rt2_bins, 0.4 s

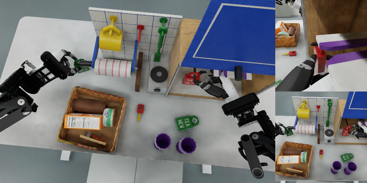R 459 -158 137, 23 95 -21, 97 -23 5, 16, tips -3 145 197, -4 165 211, -20 118 166, -41 124 160, -62 131 156. L 477 242 81, 32 -70 -64, 90 43 -2, 15, tips 13 123 200, 15 160 215, 27 115 170, 49 119 164, 70 124 158. Camera 176 0 757, 32 3 -95, 13 -99 1

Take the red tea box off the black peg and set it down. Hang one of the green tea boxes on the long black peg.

0 116 127 129 128 128 128 255 128 128 128 128 128 128 128 128 128 128 128 128 128 128 128 130 130 140 128 127 128 255 128 128 128 128 128 128 128 128 128 128 128 128 128 128 128
